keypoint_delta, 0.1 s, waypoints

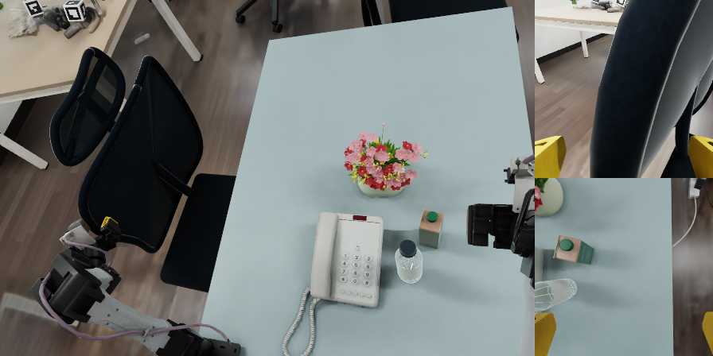R 190 656 234, 7 88 47, 98 2 -18, 94. L -854 862 449, -33 16 93, 94 0 34, 78. Camera 974, -28 82 49, 95 33 0

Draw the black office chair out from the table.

R500500500500499500500499501 L498501499498505502491505495
